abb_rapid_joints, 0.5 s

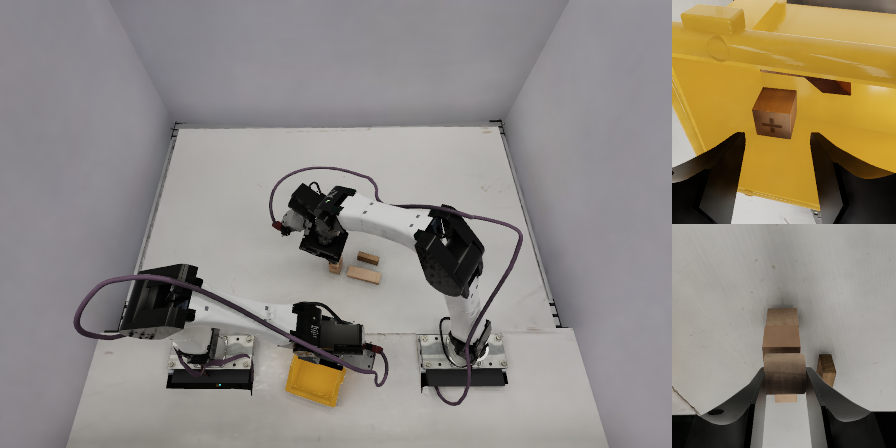R joints 53 115 89 -53 -2 -15, 228 4 85, 6 17 -98, 96 -29 0, 29. L joints -93 91 52 -41 -10 18, 28 48 57, 18 -16 -97, -94 26 -21, 52. Camera -164 -6 964, 48 1 -88, 0 -100 -1
T_ROB_R: MoveAbsJ [52.8,114.6,88.5,-53.3,-2.5,-14.9], vmax, fine, tool0;
T_ROB_R: g_MoveTo 28.8;
T_ROB_L: MoveAbsJ [-92.6,91.2,52.4,-41.1,-9.8,18.1], vmax, fine, tool0;
T_ROB_L: g_MoveTo 52.4;

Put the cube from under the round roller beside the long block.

T_ROB_R: g_MoveTo 15.4;
T_ROB_L: MoveAbsJ [-92.5,92.5,50.5,-37.9,-9.8,18.1], vmax, fine, tool0;
T_ROB_L: g_MoveTo 52.0;
